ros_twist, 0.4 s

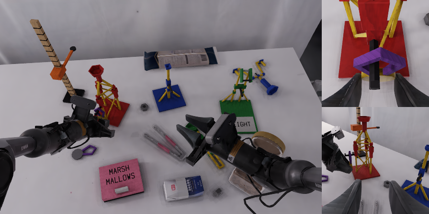R 326 -47 171, 66 74 -14, 74 -67 -1, 31. L 430 205 40, 65 -28 -71, -39 -92 1, 33. Camera 3 5 707, 58 1 -82, -4 -100 -4

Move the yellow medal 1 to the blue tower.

right_twist: {linear: {x: 0.000, y: 0.000, z: 0.000}, angular: {x: 0.00, y: 0.00, z: 0.00}}
right_gripper: {position: 0.031}
left_twist: {linear: {x: -0.001, y: -0.002, z: 0.001}, angular: {x: 0.00, y: 0.00, z: 0.00}}
left_gripper: {position: 0.028}
